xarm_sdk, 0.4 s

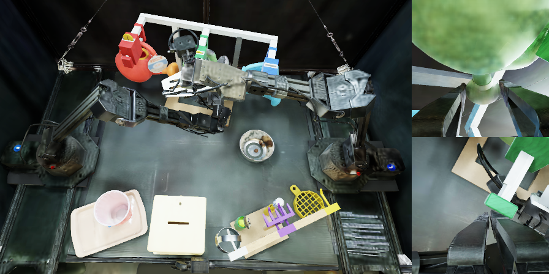R 135 45 246, 47 16 -87, 32 -95 0, 0. L 278 -65 214, 95 -7 31, -25 47 85, 36. Camera -317 -1 840, 45 -1 -89, 2 -100 2
right.set_servo_cartesian([134.8, 44.6, 246.1, 179.9, -29.9, 18.8])
right.set_gripper_position(0)
left.set_servo_cartesian([278.5, -65.3, 214.1, 69.7, 25.1, 76.8])
left.set_gripper_position(492)

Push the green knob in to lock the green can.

right.set_servo_cartesian([166.5, 38.0, 245.8, 180.0, -30.4, 17.9])
left.set_servo_cartesian([278.1, -65.4, 214.2, 69.7, 25.1, 76.7])
left.set_gripper_position(0)
